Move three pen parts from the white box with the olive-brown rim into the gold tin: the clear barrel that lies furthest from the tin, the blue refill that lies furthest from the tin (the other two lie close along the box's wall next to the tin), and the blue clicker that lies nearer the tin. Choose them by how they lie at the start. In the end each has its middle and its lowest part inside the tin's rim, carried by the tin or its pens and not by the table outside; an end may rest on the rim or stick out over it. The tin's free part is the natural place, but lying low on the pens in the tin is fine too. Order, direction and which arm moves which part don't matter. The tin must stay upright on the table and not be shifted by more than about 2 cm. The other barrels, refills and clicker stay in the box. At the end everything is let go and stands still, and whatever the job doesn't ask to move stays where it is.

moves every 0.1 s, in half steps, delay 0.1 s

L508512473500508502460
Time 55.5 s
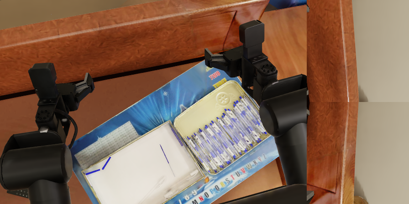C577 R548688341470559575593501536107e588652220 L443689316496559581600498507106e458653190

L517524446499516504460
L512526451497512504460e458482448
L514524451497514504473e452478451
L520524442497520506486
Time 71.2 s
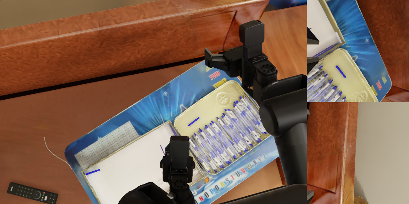C577 R548688341470559575593501536107e588652220 L518716269504578562600496499022e461650175

Re500500500 L493500491498486502500e504500499
Re500500500 L503500492498494498500e491502509
L491500489496484501500
L485500478494470503500
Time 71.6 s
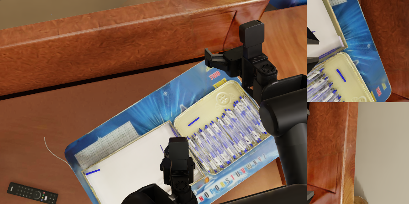C577 R548688341470559575593501536107e588652220 L517716268498579561600497508022e460650176

Re500500500 L496500481496480499500e511498493
Re500500500 L499502492498494498500e482504512
L491502491498484500500
Re500500500 L493500491498486502500e504502503
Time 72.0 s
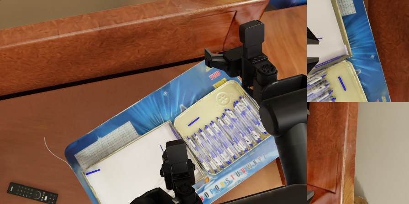C577 R548688341470559575593501536107e588652220 L515716265489580558598497522022e462650175

Re500500500 L503500492e488504513
L491500491498484502500
Re500500500 L493502491498484502500e503502504
Re500500500 L505502493e488504513
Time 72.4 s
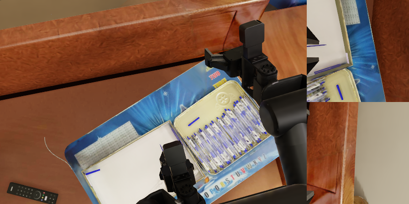C577 R548688341470559575593501536107e588652220 L513716263482581555595499532022e462650175

L493502491498486500500
L491520489498484500500
L499534490498492500500
L497532496498494502500
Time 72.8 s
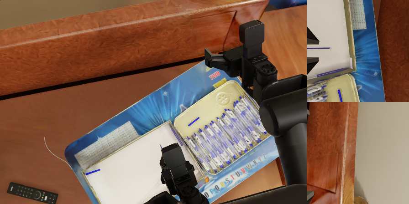C577 R548688341470559575593501536107e588652220 L512718261478582552592499540022e463650176

L498524498
L500520500e496504514
L498518500e492506517
L498514502500498500500
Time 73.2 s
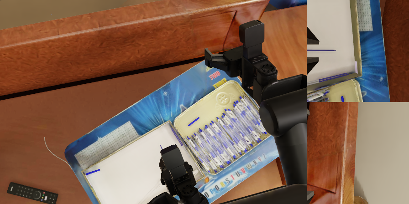C577 R548688341470559575593501536107e588652220 L512724260476583551591500542022e465651177

L500514500
L502514500
L500512502
L500506502e496504512
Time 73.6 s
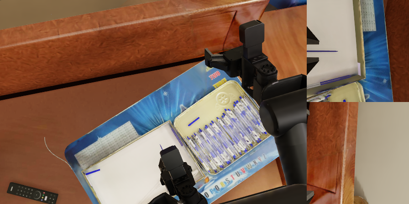C577 R548688341470559575593501536107e588652220 L512727259476583550590500543022e464651179

Le494504511
hold
hold
hold
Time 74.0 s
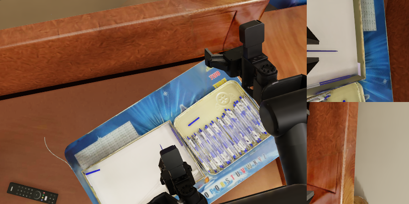C577 R548688341470559575593501536107e588652220 L512727260476583551590500543022e464651180

L497510504500500500494
L497522510500500500494
L499518508500500500489
L499508506500500500490
L498504502500500500492e492504511
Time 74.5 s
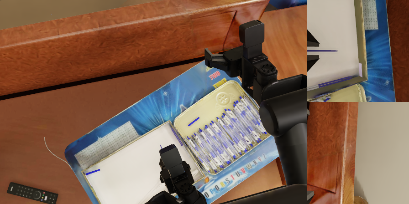C577 R548688341470559575593501536107e588652220 L512730261476583551590500543012e464652181

L496504499500500500495e492502511
L498504500500500502495
L498504498
L498504498
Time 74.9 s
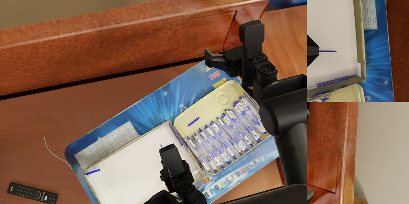C577 R548688341470559575593501536107e588652220 L511730261476582551590500543001e463652182

L498504498
L498492498
L498480498498500500504
L500448500
L502426502
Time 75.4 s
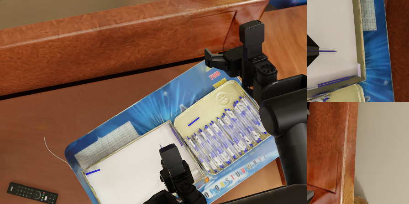C577 R548688341470559575593501536107e588652220 L511727261475583550590501543001e463652182

L504450503
L506482501
L503498496
L502498498
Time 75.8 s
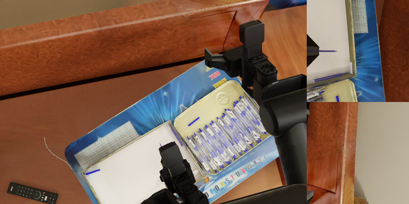C577 R548688341470559575593501536107e588652220 L511720261476583550590500543001e460651181

L502498498
L502496500
L502498500
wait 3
L512498514500514500500
L523498527500526500500
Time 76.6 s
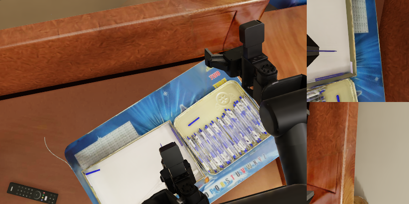C577 R548688341470559575593501536107e588652220 L512719261477583551591500541001e460652181

L527492542502532500500
L530492546502536500500
L530492546502536500500
L528492546502536500500
